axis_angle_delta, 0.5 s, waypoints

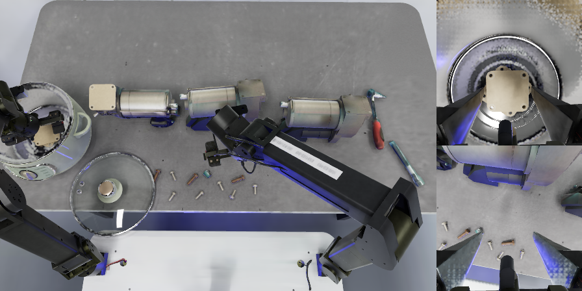R 274 -60 121, 29 6 -95, 20 -98 0, 83. L 350 483 61, 26 7 -96, 28 -96 0, 81. Camera 9 -13 861, 35 0 -94, 0 -100 0

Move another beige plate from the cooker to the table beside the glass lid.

right position: 0.0 0.0 0.0; rotation: -0.52 0.62 0.60 0.2; gripper: 8.3
left position: 0.1 -0.1 -0.2; rotation: 0.26 -0.92 -0.29 0.4; gripper: 5.5
